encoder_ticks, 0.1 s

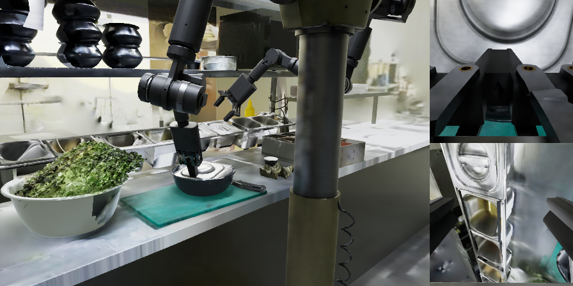R joints -77 99 74 -97 0 69 100, 565 -89 279, 64 27 -72, -75 1 -66, 76. L joints -92 -71 143 -105 -15 68 9, 362 214 103, 19 -34 -92, -88 -47 -1, 0. Camera -590 922 444, 75 -63 -19, -65 -76 0
1176,3176,2895,945,2051,2829,3184,76,1007,1244,3674,853,1872,2818,2150,0

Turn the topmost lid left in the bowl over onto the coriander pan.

1181,3176,2898,948,2053,2833,3181,77,1008,1249,3675,833,1872,2835,2142,0
